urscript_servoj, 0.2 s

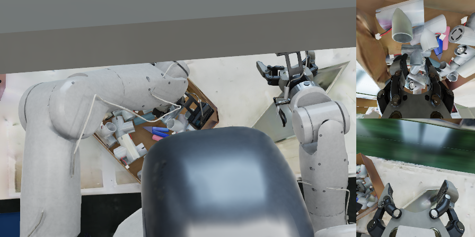R joints -90 -78 93 -125 -78 -4 63, 453 -251 205, 79 10 -60, 15 -99 3, 121. L joints -14 -94 54 -75 35 -38 -15, 379 43 52, -5 0 -100, -76 65 4, 41. Camera 126 32 1257, 18 -1 -98, -8 -100 0
servoj([-1.5683, -1.3695, 1.6175, -2.1901, -1.3580, -0.0632, 1.1024]) # right
rq_move(0) # right
servoj([-0.2462, -1.6364, 0.9381, -1.3063, 0.6111, -0.6701, -0.2661]) # left
rq_move(169) # left

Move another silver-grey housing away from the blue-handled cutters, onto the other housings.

servoj([-0.2382, -1.6398, 0.9411, -1.2980, 0.6239, -0.6697, -0.2581]) # left
rq_move(216) # left
